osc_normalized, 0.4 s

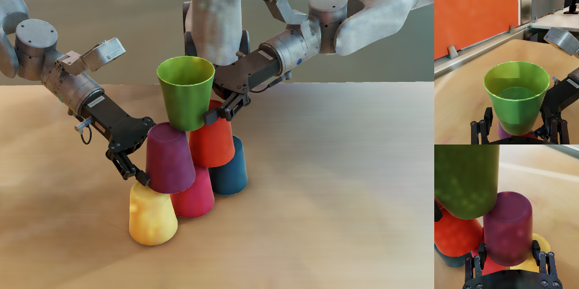R 479 -106 102, 52 73 -44, 82 -58 0, 66. L 459 -42 195, 56 -81 -17, -82 -57 0, 70. Camera 985 -29 556, -77 2 -64, 3 100 0

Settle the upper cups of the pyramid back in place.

[0.000, 0.000, 0.000, 0.000, 0.000, 0.000, -0.70, -0.160, 0.212, -0.032, 0.057, 0.051, 0.054, -1.00]
